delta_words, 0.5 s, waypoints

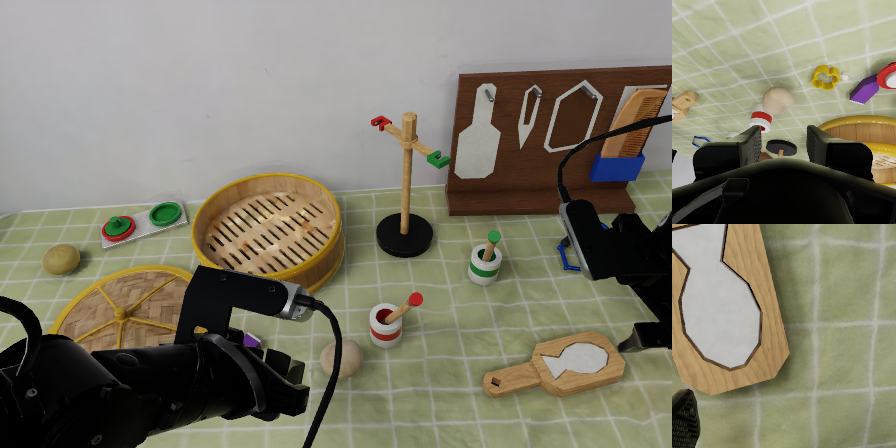R 284 464 320, -9 98 18, -3 -18 98, 84. L -88 415 233, 37 77 52, -90 16 41, 41. Camera 539, -5 70 71, 100 7 0

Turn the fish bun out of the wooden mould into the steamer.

R left 15 down 8 near 25 tipnear 11 ccw 13 tipleft 1 open 1 L right 0 tipaway 0 close 1
